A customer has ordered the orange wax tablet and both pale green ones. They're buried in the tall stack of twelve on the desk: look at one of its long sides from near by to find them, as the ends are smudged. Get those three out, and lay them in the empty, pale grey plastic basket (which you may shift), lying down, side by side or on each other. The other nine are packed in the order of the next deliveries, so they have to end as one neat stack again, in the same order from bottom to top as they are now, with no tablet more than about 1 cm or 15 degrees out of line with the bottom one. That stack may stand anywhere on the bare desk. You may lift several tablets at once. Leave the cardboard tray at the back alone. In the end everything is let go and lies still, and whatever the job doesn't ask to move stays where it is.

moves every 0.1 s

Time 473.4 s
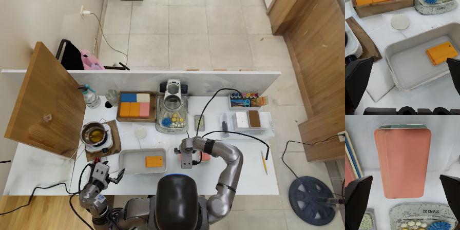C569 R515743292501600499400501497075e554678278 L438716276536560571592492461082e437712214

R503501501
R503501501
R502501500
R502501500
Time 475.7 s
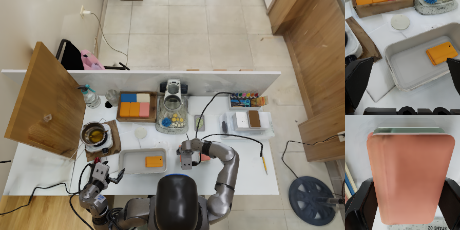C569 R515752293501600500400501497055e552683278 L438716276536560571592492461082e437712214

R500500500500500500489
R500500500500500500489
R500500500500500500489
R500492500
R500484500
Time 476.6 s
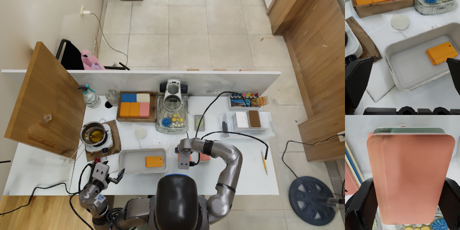C569 R512742292501600500400501509055e553678278 L438716276536560571592492461082e437712214

R478491496500524501490e490507504
R477493498501524501490e487509504
R477495499501525501490
R478495499501525500490
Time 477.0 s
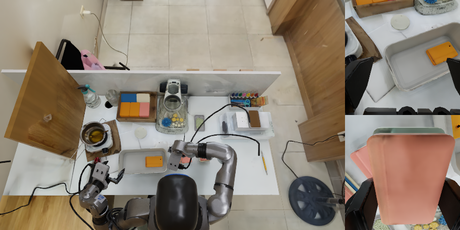C569 R505741290501600500407501536055e548681279 L438716276536560571592492461082e437712214

R479496498500525500490
R479497497500525501490
R479496498500525501490
R479496499500525501490
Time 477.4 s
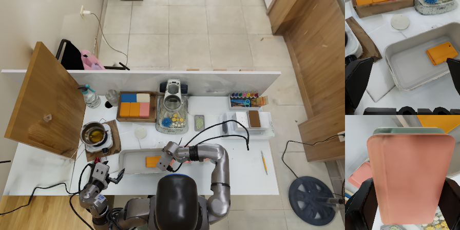C569 R498740289501600500418501557055e541683280 L438716276536560571592492461082e437712214

R479496499500525500490
R480496499501526500490
R480496499501526500490
R480495501501526501490
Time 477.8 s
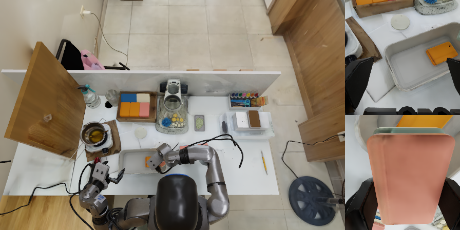C569 R491741287502600498438503578055e532686279 L438716276536560571592492461082e437712214

R479495501501525501490
R479495501501525501490
R479496500501525500490
R482496501501523500490
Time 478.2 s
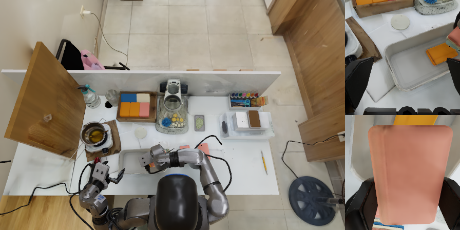C569 R483740285501600498465502594055e521688276 L438716276536560571592492461082e437712214

R488497502501517500490
R491497503501514500490
R491497502501512500490
R490497501501512501490
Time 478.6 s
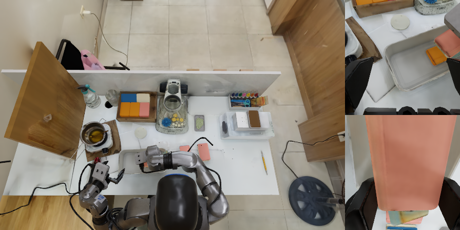C569 R480740285502600497480503598055e516688274 L438716276536560571592492461082e437712214

R491497501502511501490
R493497502502508500490
R493497502501507500490
R493497502501508500490
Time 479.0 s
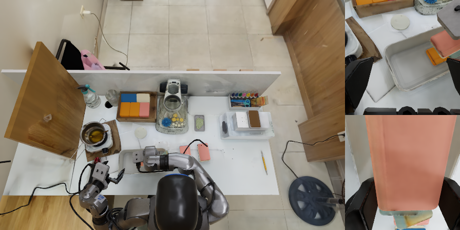C569 R477740284501600497492503600055e512688271 L438716276536560571592492461082e437712214

R494498502501507500490
R497498502502504500490
R499498503
R499498502
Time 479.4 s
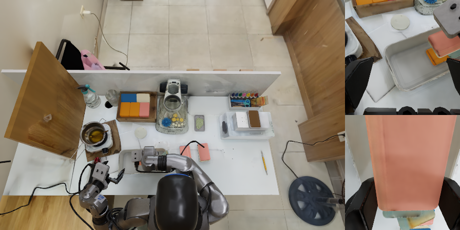C569 R476740284501600497497503600055e510688270 L438716276536560571592492461082e437712214

R499498502
R499498502
R499499501
hold
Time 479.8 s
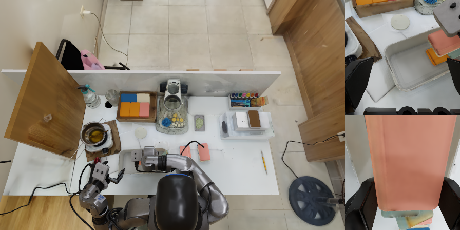C569 R476739285501600499497501600055e510688270 L438716276536560571592492461082e437712214

hold
hold
R499493500
R500487500
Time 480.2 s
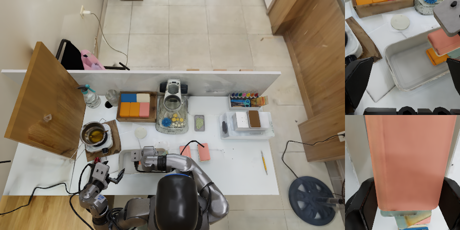C569 R476739285501600500496500600055e510688270 L438716276536560571592492461082e437712214

R504478500499496500490
R509473501498493500490
R515481503499485499490
R518493501498480498490
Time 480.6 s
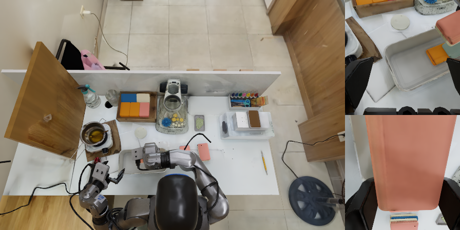C569 R479730287501600501486499599055e515681274 L438716276536560571592492461082e437712214

R520501502498476498490
R521503502498475499490
R521503503498475499490
R520503503498475499490
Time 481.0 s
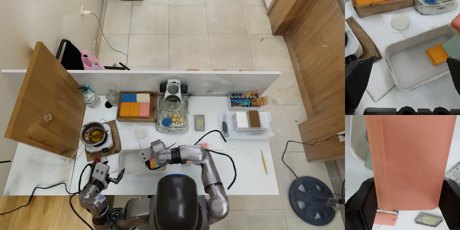C569 R486730290502600501459500591055e525679279 L438716276536560571592492461082e437712214

R519503503499475499490
R520503504499475499490e527489504
R520502504500475499490e527488503
R520502503499475500490
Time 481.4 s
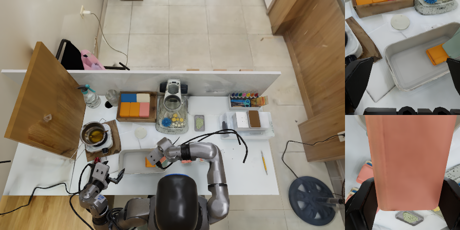C569 R493731292504600502434501575055e534676281 L438716276536560571592492461082e437712214

R518502504499475500490
R518501506499475500490
R519502506499475500490
R521502505499475500490
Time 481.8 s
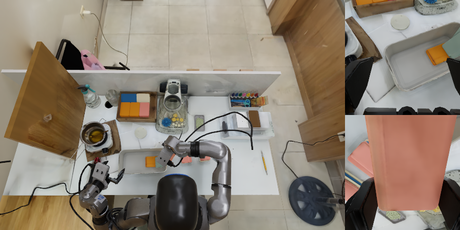C569 R500731294503600503415501553055e542674280 L438716276536560571592492461082e437712214

R520502505500475500490
R520501505500475500490
R520501506500476500490
R520501507500476500490
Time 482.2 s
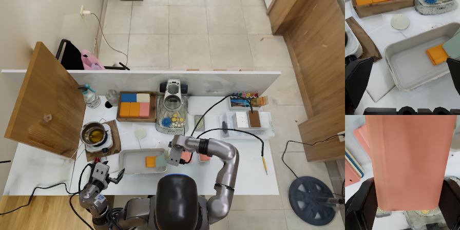C569 R507731296503600505403501526055e549673279 L438716276536560571592492461082e437712214

R520502507500476500490
R521502507499476500490
R520515506499478501490
R517526506499481501490
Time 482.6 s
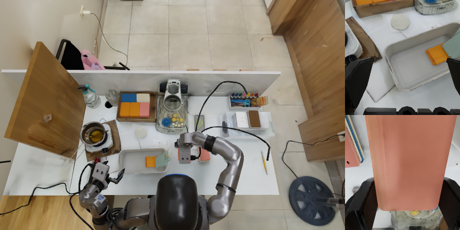C569 R513734298501600505400501497055e553674278 L438716276536560571592492461082e437712214

R513525504500487500490
R508521504500494500490
R503519501
R501520501
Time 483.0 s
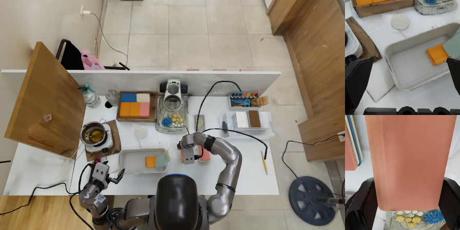C569 R516742299501600505401501488055e553678278 L438716276536560571592492461082e437712214

R501516501
R501513502
R501510501
R501509501
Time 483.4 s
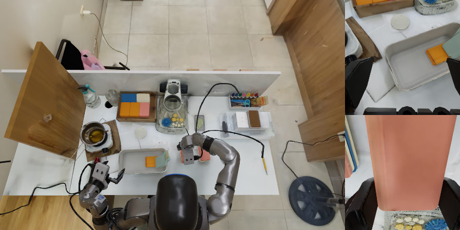C569 R516747299501600505401501487055e552681278 L438716276536560571592492461082e437712214

R501509501
R501509501
R501509500
R501506500
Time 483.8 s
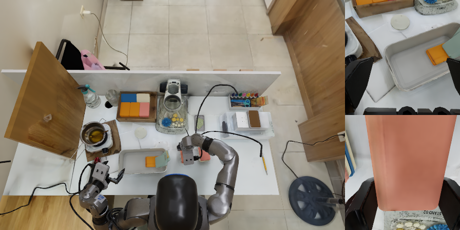C569 R516749299501600506401501487055e551682278 L438716276536560571592492461082e437712214

R501503500
hold
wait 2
R501505500
R501509500
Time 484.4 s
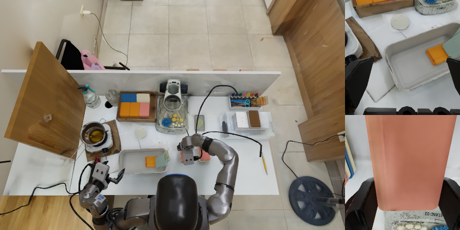C569 R516750299500600505401501488055e551683278 L438716276536560571592492461082e437712214

R501510500
R501508500
R501504501
R500502500
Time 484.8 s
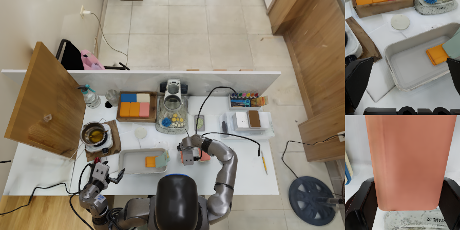C569 R516753299500600505401501489055e551684278 L438716276536560571592492461082e437712214

R500501500500501500517
R500501499500501500517
R500501500500501500513
hold
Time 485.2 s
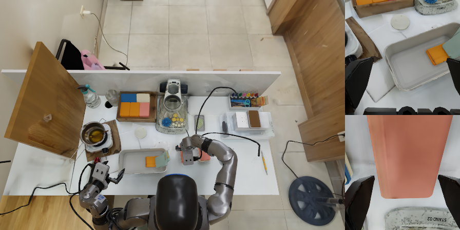C569 R516753299500600506401501489071e551685278 L438716276536560571592492461082e437712214

hold
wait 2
R500493499
R500486500
R501471500
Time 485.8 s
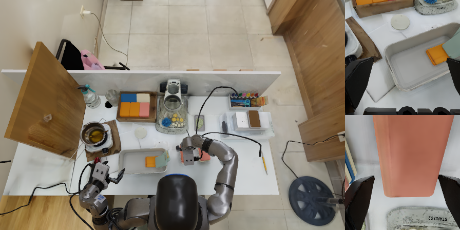C569 R517751299501600506401502490071e552683278 L438716276536560571592492461082e437712214

R501458501
R515464497499500501500
R526477492497499501500
R528488492497499501500
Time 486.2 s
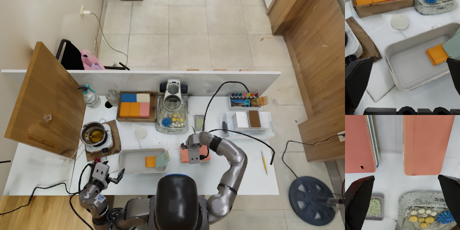C569 R523741299502600505400502491071e558677276 L438716276536560571592492461082e437712214

R527498492497498501500
R528506493498498501500
R532510494e518507488
R522507496e512507491
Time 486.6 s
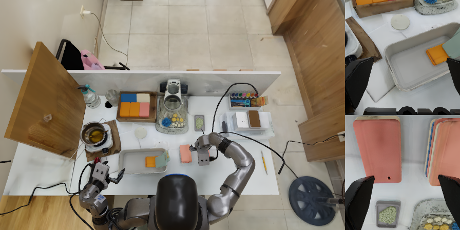C569 R533742296501600501400501490071e564676272 L438716276536560571592492461082e437712214

R515506499500498501505
R512505501500499501505
R516508500
R514506500
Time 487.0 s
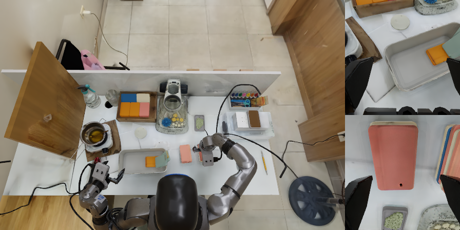C569 R539745295501600500401501489075e567678271 L438716276536560571592492461082e437712214

R511505500
R509503500
R505505500
R503506501
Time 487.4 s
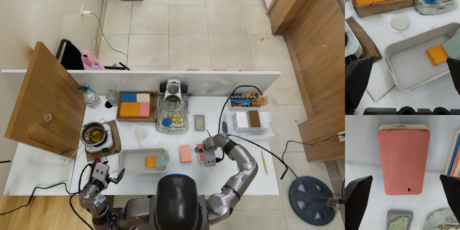C569 R541747295501600500401501489075e567679270 L438716276536560571592492461082e437712214

R501507501
R500507502
R501504502
R501502502
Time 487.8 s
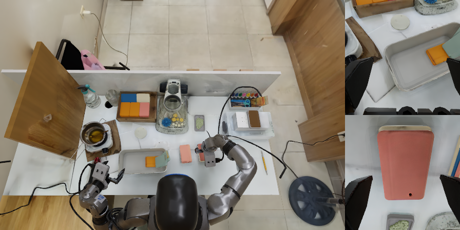C569 R541749295501600500401501488075e567680270 L438716276536560571592492461082e437712214

hold
hold
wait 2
R500505500
R500510500
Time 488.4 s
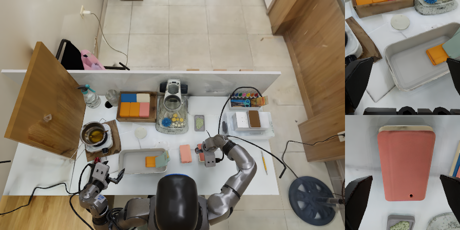C569 R541751295501600500401501489075e567681270 L438716276536560571592492461082e437712214

R500518501
R500522502
R501520502
R503515501
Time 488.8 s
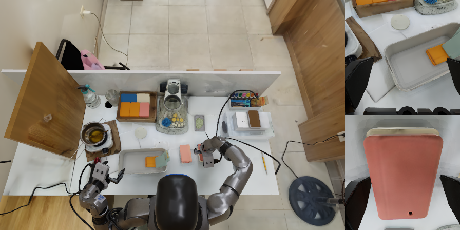C569 R541757295500600500401500489075e565685271 L438716276536560571592492461082e437712214

R504508501500500499493
R502504500499500499493
R502501500499500499491
R501501499499499500495
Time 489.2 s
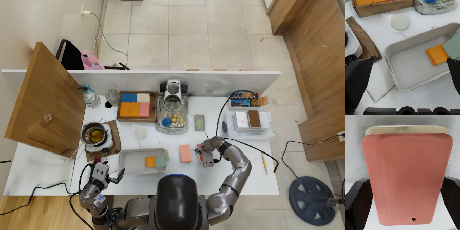C569 R541759296500600500401500489066e564686271 L438716276536560571592492461082e437712214

R502500499500499500493
R501500499500499499495
R501500499500500499481
R502500500500500499483
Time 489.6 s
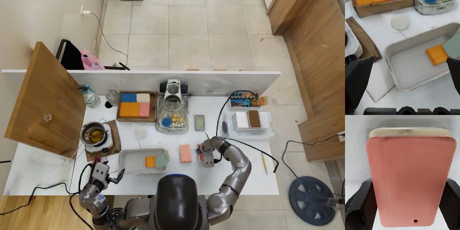C569 R541759295501600500401501488055e564686271 L438716276536560571592492461082e437712214

R500499501500500500490
R500500500500500500489
R500500500500500500489
R500493500
R500488501
R497474500
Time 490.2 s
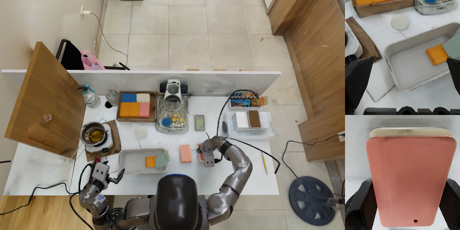C569 R542757296502600500401502489055e565684271 L438716276536560571592492461082e437712214

R493465500
R477463498
R461467496
R453480495
